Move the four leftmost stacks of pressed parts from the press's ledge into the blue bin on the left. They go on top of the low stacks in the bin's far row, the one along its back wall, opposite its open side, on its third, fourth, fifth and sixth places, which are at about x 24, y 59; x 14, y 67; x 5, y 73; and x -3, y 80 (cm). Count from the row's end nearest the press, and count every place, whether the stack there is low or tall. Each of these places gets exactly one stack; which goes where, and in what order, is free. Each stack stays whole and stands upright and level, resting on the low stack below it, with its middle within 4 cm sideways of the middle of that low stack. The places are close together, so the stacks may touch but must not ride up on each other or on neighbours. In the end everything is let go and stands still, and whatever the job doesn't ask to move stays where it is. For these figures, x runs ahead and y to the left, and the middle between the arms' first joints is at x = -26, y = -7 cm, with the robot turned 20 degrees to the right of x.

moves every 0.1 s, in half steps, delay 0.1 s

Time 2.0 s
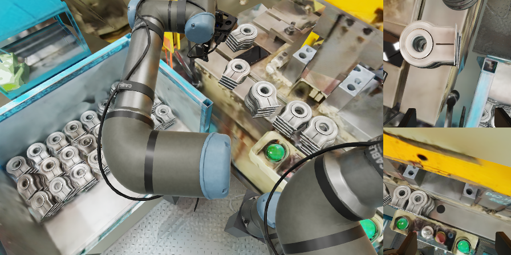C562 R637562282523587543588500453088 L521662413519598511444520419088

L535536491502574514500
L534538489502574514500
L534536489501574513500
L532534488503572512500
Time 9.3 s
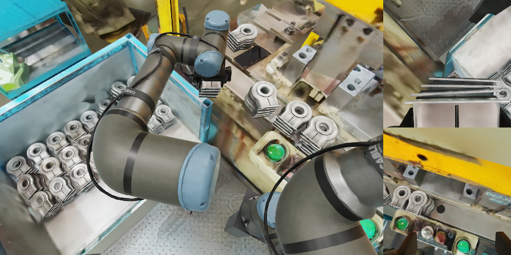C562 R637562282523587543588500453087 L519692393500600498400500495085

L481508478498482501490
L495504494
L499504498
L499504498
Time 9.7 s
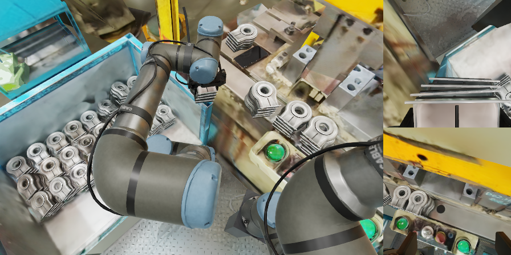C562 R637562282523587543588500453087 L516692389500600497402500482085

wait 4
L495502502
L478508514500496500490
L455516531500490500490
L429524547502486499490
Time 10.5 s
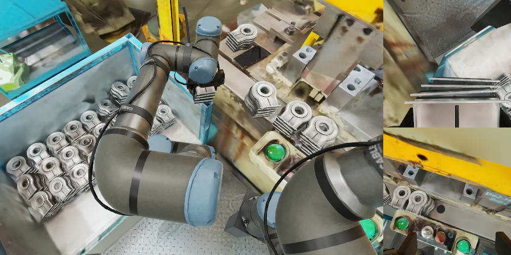C562 R637562282523587543588500453087 L513694390500600497402500481085

L406530553502482499490
L384536554500480500490
L363542551500476500490
L345546541500474500490
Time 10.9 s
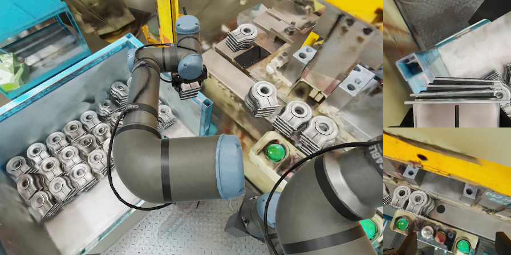C562 R637562282523587543588500453087 L495699399501600497405500469085

L332548527500472500490
L329548509500470500490
L328548492500470500490
L333548474500472500490
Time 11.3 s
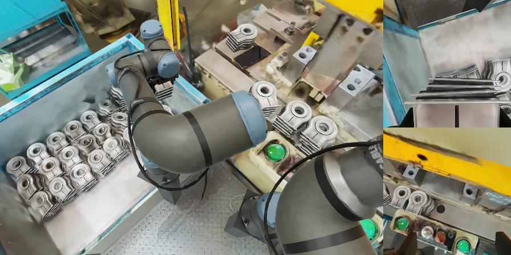C562 R637562282523587543588500453087 L465708403501600497412500453085

L341546459500474500490
L356542448500474500490
L375538442501476502490
L395532442500480500490
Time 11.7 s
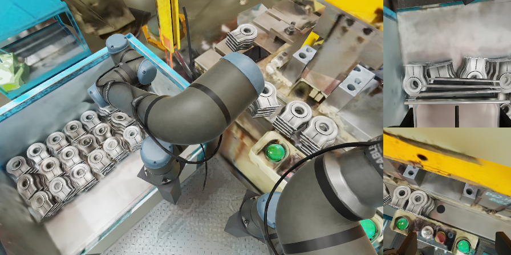C562 R637562282523587543588500453087 L437716396502600497421500438085

L418528445500484500490
L439520457502488499490
L466512474503492501490
L484504490
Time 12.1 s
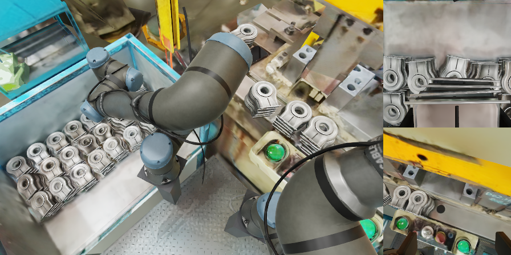C562 R637562282523587543588500453087 L423721387502600498428500431085

hold
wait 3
L493500503
L471498509
L439498514
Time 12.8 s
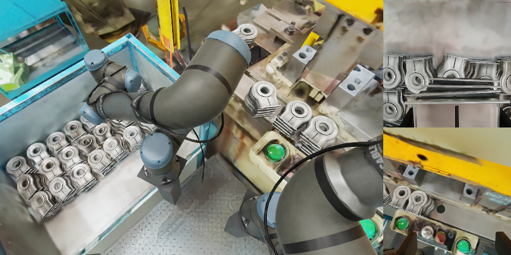C562 R637562282523587543588500453087 L421722386502600498429500430085

L402498522
L373506524
L345516526
L321532521
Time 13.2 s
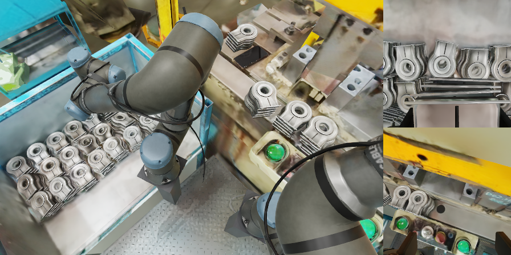C562 R637562282523587543588500453087 L404722390502600498429500430085

L307552514
L296574504
L294596492
L296618480
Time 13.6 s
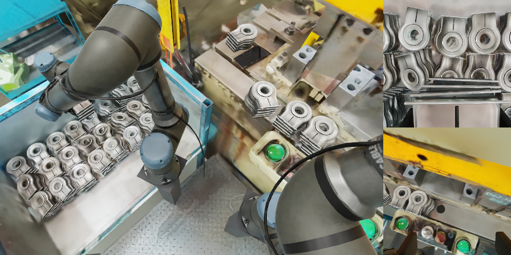C562 R637562282523587543588500453087 L369732392502600498429500430085

L310634467
L324646459
L346650451
L369648447
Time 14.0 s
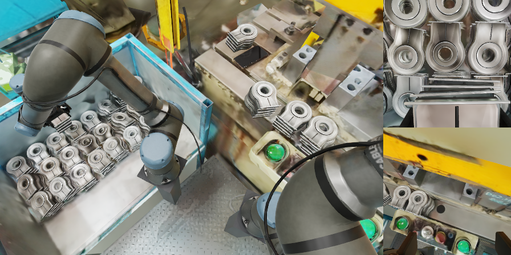C562 R637562282523587543588500453087 L335757386502600498429500430085

L395636446
L420618453
L444590464
L468558477
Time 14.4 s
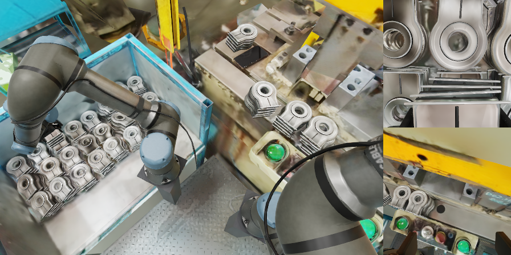C562 R637562282523587543588500453087 L316780377502600498429500430085

L484524490
L495506498
hold
hold
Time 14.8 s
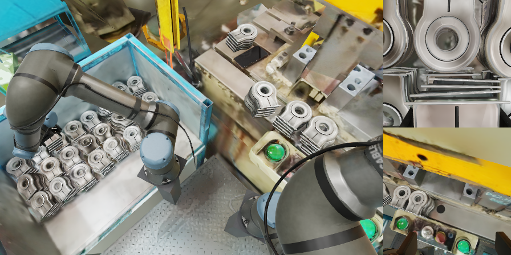C562 R637562282523587543588500453087 L313785375502600498429500430085

hold
L500512500
L500534500
L500544500
L500528500
L500508500
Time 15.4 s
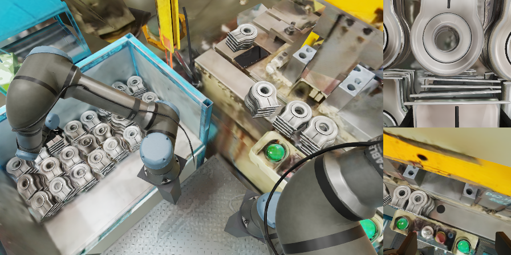C562 R637562282523587543588500453087 L313790375502600498429500430085

hold
hold
hold
L500502500499498498514
hold
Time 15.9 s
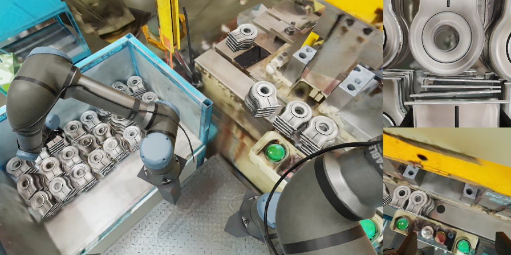C562 R637562282523587543588500453087 L313791375502600498429500430085

hold
hold
hold
hold
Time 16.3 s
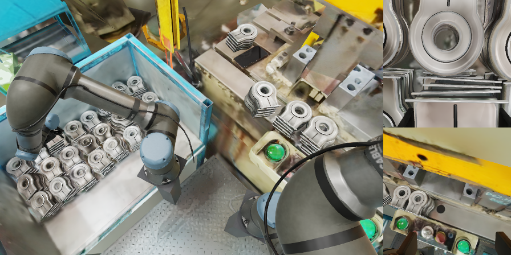C562 R637562282523587543588500453087 L313791375503600498429501429088

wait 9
L500478496
L503422488
L510350474
L521298464
L537290459
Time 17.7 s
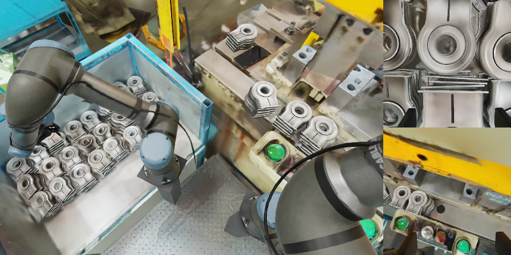C562 R637562282523587543588500453087 L315775372503600498429501429088

L545318464
L537376475
L518442487
L505484496
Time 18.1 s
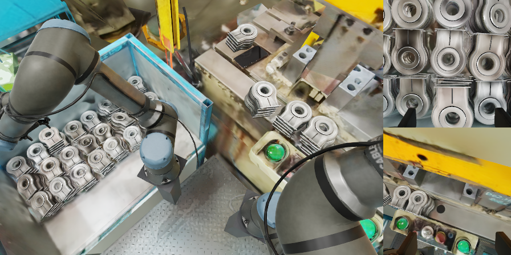C562 R637562282523587543588500453087 L322746367503600498429501429088

hold
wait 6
L510492513501504502500
L542474549500510500500
L593448599500520500500
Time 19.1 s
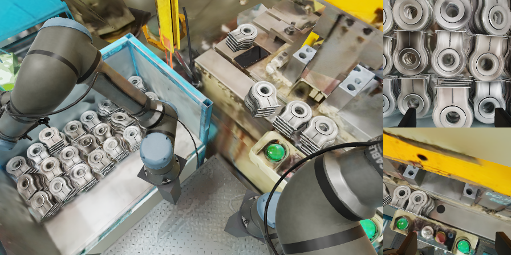C562 R637562282523587543588500453087 L323744368502600498428500430088

L649426641500530500500
L702412661500538500500
L750408662500544500500
L672442600500530500500
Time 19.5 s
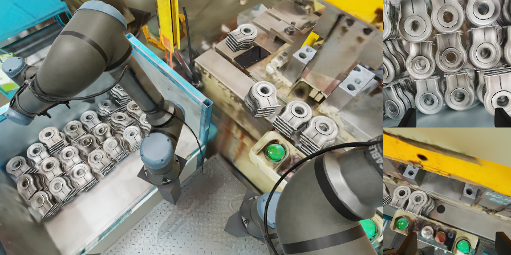C562 R637562282523587543588500453087 L351731392502600498416500445088

L694448581500532500500
L733452569500538500500
L711456559500534500500
L704468529500534500500
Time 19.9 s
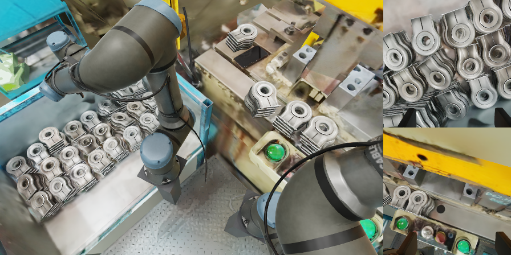C562 R637562282523587543588500453087 L391720408501600497406500466088

L719478505500538500500
L788478487500550500500
L746492462500544500500
L699502450499536498500
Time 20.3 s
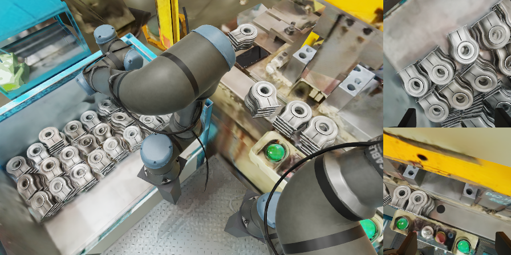C562 R637562282523587543588500453087 L438716407500600497400500494088

L644508450500528500500
L587508465500516500500
L536506484500508500500
L509502496
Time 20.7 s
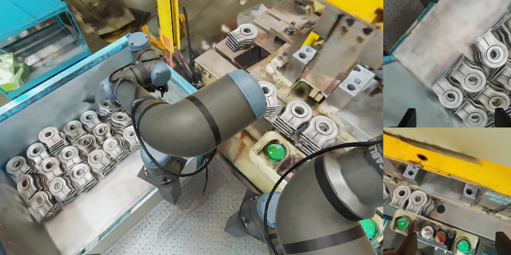C562 R637562282523587543588500453087 L457717401500600498400500506088

hold
hold
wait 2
L506498504
L522492514500508500500
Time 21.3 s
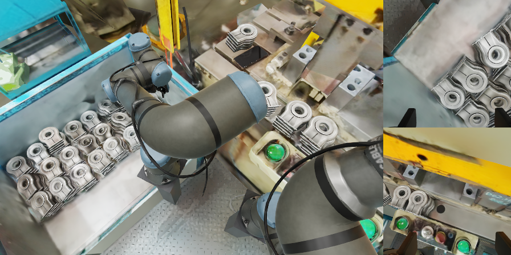C562 R637562282523587543588500453087 L457717400500600497400500507088

L547480527500518500500
L575470541500530500500
L600460547500538500500
L625454549500546500500
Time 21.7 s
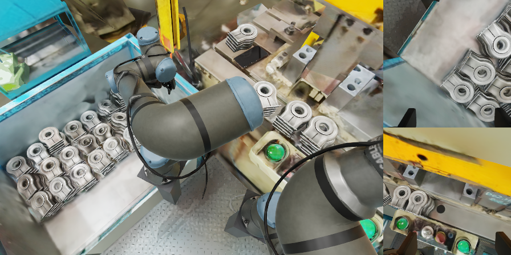C562 R637562282523587543588500453087 L467713405500600497402500520088

L646450542500550500500
L665448531500552500500
L678448516500554500500
L686448500500554500500
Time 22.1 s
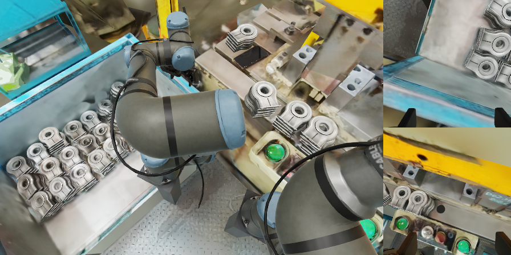C562 R637562282523587543588500453087 L494704412499600497413500549088

L685450483500552500500
L674454468500548500500
L655460459500544500500
L629466455500536500500
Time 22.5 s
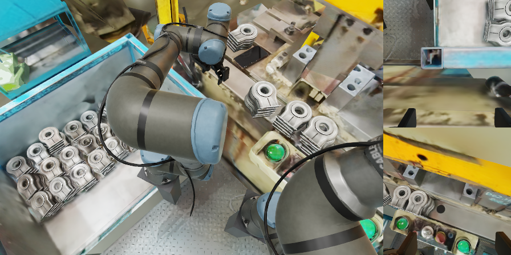C562 R637562282523587543588500453087 L526696409498600498433500574088

L598474460500528500500
L562484472500516500500
L527494488500508500500
L507498497
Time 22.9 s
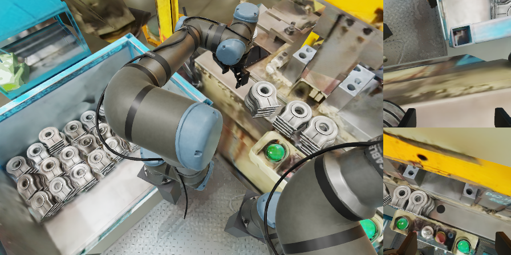C562 R637562282523587543588500453087 L543692402498600498446500584088

hold
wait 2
L502494514
L510482552
L520466603
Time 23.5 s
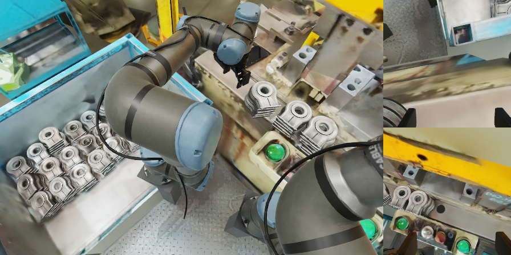C562 R637562282523587543588500453087 L544691404498600498447500585088

L525456649
L525454677
L521462692
L514472691
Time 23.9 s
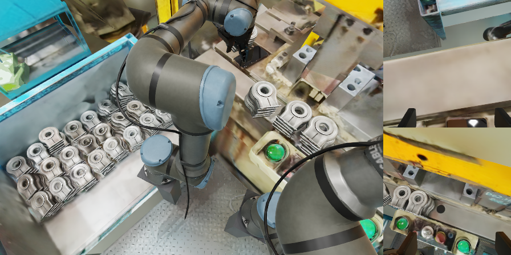C562 R637562282523587543588500453087 L548683430498600498447500585088

L506484670
L500494636
L497500587
L497502541
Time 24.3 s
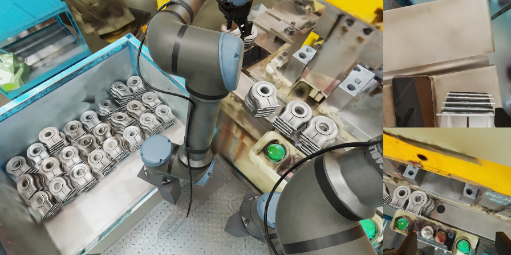C562 R637562282523587543588500453087 L549680459498600498447500585088

L498502510
hold
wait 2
L515532513
L544590530
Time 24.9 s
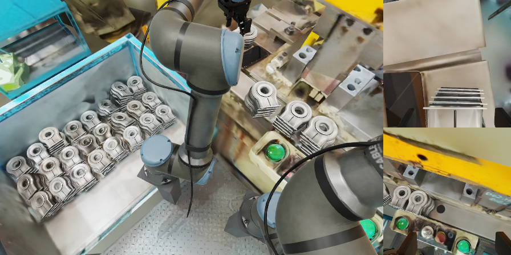C562 R637562282523587543588500453087 L549681462498600498447500585088

L558616535
L538578520
L511526506
hold
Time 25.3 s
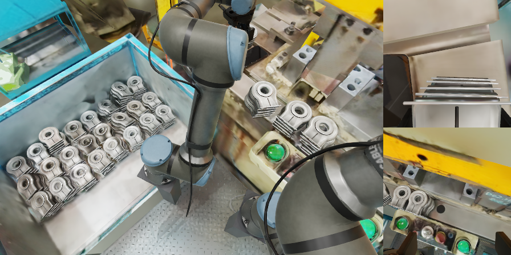C562 R637562282523587543588500453087 L557695467498600498447500585088

hold
hold
L500500500500498500460
L500500500500500500460
L500500500500500500460
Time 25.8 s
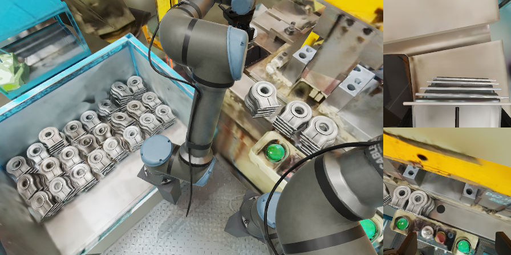C562 R637562282523587543588500453087 L557696467498600498446500584086

L500500500500500500460
L500500500500500500460
L500500500500500500460
hold
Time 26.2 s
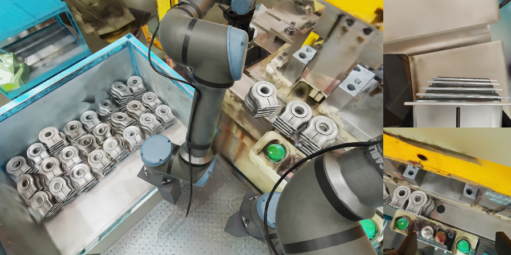C562 R637562282523587543588500453087 L557696467498600498446500584085

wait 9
L500494500
L500490500
L500478500
L501468502
L502466504
L502476504
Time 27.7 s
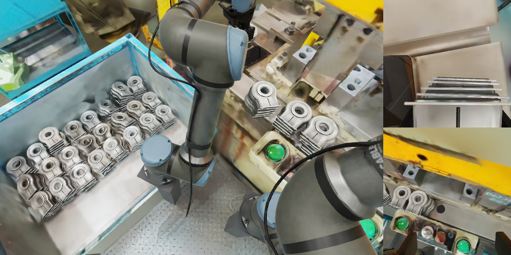C562 R637562282523587543588500453087 L556693467497600497446501584085

L502486504
L502490504
L502490504
L502492504
